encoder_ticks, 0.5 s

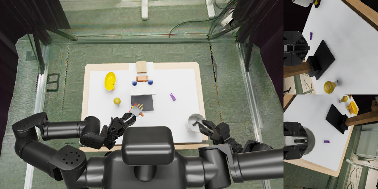R joints 1 -118 83 -139 -52 -36 -21, 230 -322 200, 62 35 -70, 48 -88 0, 20. L joints -56 63 -93 -147 -94 -27 -56, 288 53 177, 53 -46 -71, 65 76 0, 12. Camera 3 16 1334, 34 -1 -94, -2 -100 1
2064,707,2989,469,1460,1642,1812,20,1409,2765,990,372,981,1744,1406,12

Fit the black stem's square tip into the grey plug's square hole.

2060,741,2971,487,1454,1668,1813,32,1408,2765,990,372,982,1744,1405,0
